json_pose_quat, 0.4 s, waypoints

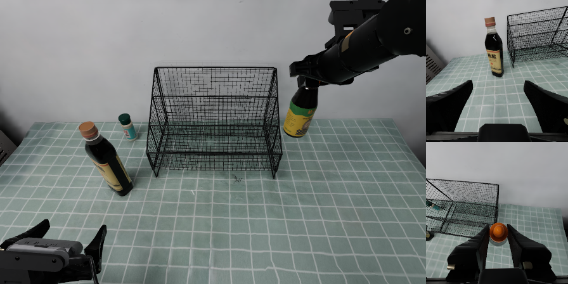R 402 -171 316, 67 8 -74, 11 -99 -1, 33. L 173 293 145, 94 0 -35, -6 -99 -14, 100. Camera 10 23 553, 69 1 -73, 0 -100 -2
{"right": {"position": [0.402, -0.171, 0.316], "rotation": [0.026, -0.932, -0.049, -0.359], "gripper": 0.033}, "left": {"position": [0.173, 0.293, 0.145], "rotation": [0.040, -0.820, 0.062, -0.568], "gripper": 0.100}}

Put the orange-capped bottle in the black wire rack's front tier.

{"right": {"position": [0.393, -0.104, 0.316], "rotation": [0.033, -0.923, -0.076, -0.376], "gripper": 0.000}}
